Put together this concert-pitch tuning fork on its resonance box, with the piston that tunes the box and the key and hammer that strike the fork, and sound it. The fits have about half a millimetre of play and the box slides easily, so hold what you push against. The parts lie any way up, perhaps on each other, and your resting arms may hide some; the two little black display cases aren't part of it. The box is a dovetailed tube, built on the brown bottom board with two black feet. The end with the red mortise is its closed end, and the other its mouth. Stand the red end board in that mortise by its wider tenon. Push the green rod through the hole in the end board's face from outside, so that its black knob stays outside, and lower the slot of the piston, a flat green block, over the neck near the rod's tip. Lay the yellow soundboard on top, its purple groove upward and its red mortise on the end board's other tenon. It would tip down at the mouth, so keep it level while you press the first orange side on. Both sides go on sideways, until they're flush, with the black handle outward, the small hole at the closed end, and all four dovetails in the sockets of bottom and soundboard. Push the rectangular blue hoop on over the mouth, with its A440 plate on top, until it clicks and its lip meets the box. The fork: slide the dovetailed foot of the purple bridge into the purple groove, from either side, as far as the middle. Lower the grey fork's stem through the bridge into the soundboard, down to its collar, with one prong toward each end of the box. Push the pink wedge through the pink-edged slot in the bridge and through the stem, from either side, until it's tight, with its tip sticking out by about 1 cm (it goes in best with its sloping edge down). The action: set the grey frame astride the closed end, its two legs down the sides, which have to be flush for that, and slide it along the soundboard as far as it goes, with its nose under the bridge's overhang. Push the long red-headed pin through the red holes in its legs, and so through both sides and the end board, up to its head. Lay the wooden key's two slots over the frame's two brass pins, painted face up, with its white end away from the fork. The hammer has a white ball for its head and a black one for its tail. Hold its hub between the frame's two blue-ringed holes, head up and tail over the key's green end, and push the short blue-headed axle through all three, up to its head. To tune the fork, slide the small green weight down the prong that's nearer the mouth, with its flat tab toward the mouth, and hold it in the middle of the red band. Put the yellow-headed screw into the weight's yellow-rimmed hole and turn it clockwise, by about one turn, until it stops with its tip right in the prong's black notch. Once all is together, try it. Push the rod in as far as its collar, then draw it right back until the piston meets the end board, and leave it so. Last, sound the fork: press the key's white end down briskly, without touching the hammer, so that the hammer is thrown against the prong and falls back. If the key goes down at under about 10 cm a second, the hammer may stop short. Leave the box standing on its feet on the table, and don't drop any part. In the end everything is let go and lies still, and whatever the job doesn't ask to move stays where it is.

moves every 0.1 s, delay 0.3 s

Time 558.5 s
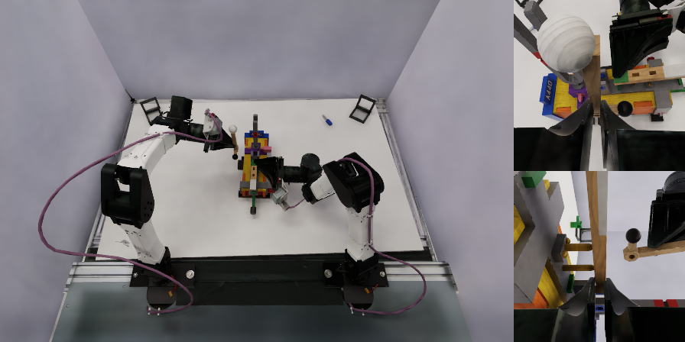C559 R496712384400500506500400500009 L483691392597526499494521402010

R502491505
R502491505
R502491505
R502492505
R502492505
R502491504
R500491503
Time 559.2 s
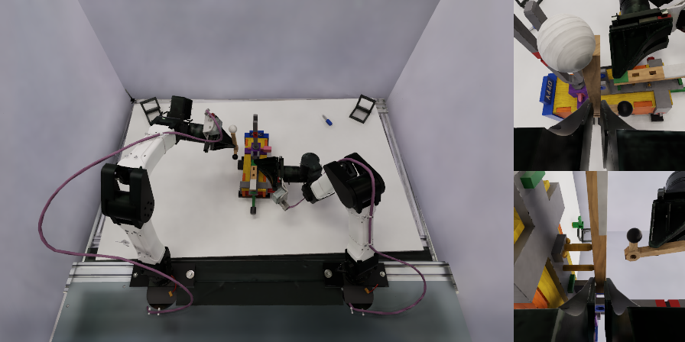C559 R496712384400501506499400501009 L483691392597526499494521402010

R498487501505499503492
R498485501506499503492
R498485501506500503492
R498485501506499503492
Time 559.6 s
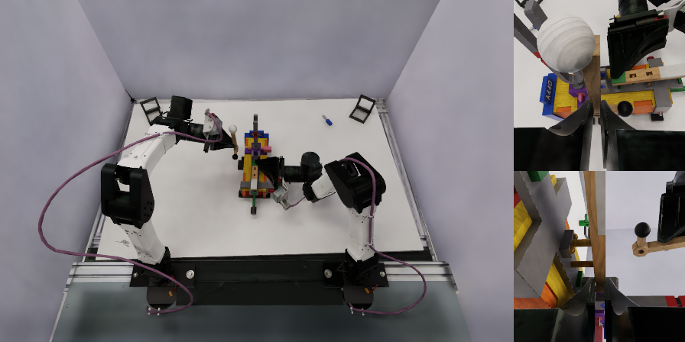C559 R497715385400503506497400505009 L483691392597526499494521402010

R498489501506500503492
R498492500505500503491
R499495500504500502492
R499502500
R498508499
R498509498
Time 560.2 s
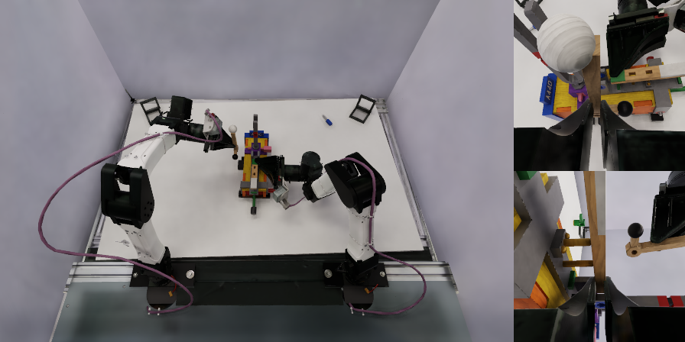C559 R497712385400501506499400502010 L483691392597526499494521402010

R498511498
R498510498
R498510498
R498510498
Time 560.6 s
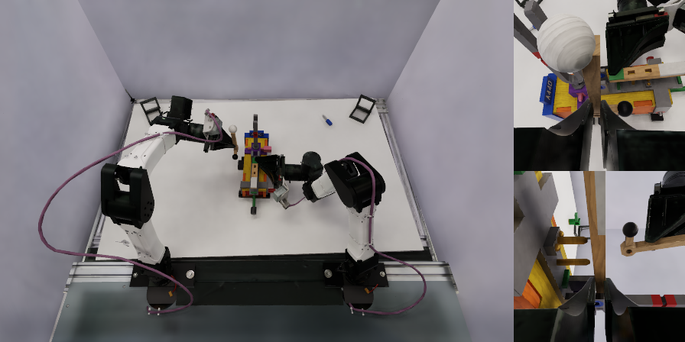C559 R497711385400500507500400499010 L483691392597526499494521402010

R498510498
R498509498
R498507498
R498507498
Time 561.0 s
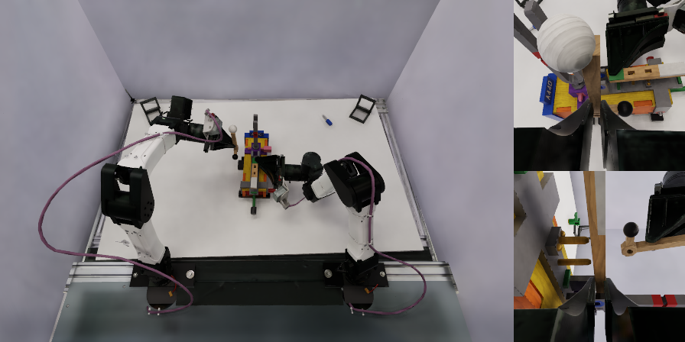C559 R497712385400500507500400499010 L483691392597526499494521402010

R498507498
R499507499497500499491
R500507500497500499491
R500507500497500499491
